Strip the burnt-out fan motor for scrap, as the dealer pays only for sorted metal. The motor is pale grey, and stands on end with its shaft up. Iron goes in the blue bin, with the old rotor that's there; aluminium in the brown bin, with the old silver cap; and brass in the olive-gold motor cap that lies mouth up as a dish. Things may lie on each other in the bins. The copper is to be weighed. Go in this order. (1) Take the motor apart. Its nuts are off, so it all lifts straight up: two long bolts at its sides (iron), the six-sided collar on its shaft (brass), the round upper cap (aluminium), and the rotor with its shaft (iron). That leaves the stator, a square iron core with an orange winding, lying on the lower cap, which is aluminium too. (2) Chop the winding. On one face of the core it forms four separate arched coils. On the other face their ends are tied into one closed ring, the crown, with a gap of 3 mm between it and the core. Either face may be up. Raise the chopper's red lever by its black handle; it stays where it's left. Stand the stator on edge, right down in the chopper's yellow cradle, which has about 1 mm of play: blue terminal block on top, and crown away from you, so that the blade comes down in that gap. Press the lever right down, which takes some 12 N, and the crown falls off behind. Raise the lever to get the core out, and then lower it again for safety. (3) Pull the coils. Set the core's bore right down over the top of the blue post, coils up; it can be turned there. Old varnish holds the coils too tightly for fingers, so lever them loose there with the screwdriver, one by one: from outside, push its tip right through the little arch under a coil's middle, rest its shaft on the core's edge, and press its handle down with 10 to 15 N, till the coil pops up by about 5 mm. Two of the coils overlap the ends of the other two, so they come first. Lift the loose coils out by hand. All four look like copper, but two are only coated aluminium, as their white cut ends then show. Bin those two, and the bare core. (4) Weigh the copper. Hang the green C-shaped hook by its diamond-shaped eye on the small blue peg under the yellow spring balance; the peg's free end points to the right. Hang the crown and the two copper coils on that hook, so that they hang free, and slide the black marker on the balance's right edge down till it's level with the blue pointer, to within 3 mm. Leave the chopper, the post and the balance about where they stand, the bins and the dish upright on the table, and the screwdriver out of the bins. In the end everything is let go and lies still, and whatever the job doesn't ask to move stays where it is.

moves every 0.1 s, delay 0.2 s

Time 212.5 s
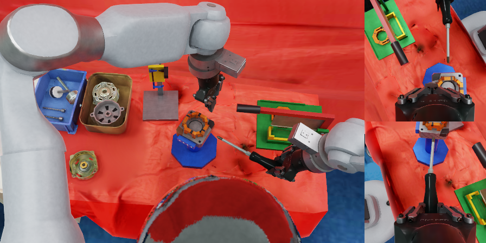C562 R556746344467592522546496588022e628610288 L522733379512599492444500417000e442619345

L500493501
L500495501
L500497501
hold
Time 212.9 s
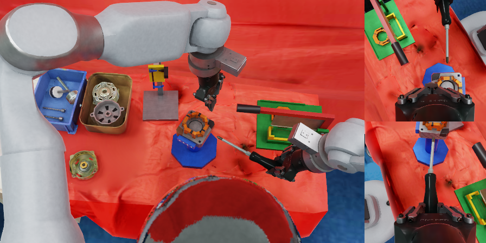C562 R556746344467592522546496588022e628610289 L522732379512599493444500417000e442618345

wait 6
R495501503
R490502506499500499490
R493502505
R496502505
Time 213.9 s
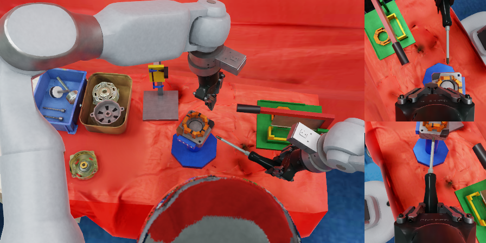C562 R554746345467592521547497588022e627610290 L522731379512599493444500417000e442618345

R496503505
R494503505500500501490
R495503505
R496502504
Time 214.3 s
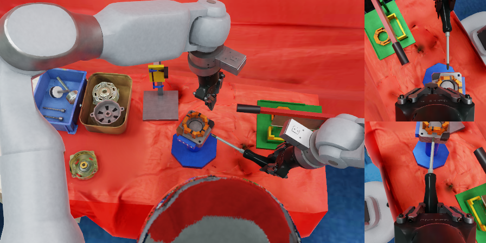C562 R552747347467592521546497589022e625611293 L522731379512599493444500417000e442618345

R496503503
R497504503501500501490
R498505503
R499506502
